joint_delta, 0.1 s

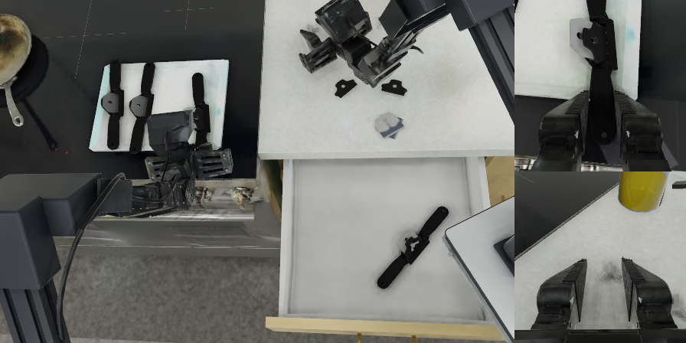R joints 4 60 10 -7 -51 -1, 578 -243 29, 93 14 -35, 16 -99 3, 34. L joints -30 46 25 -12 -30 8, 446 63 28, 68 -28 -68, -38 -93 0, 24. Camera 2 3 850, 39 -2 -92, -42 -90 -16

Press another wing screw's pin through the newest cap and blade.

R493512496495489501501 L500500500500500500488
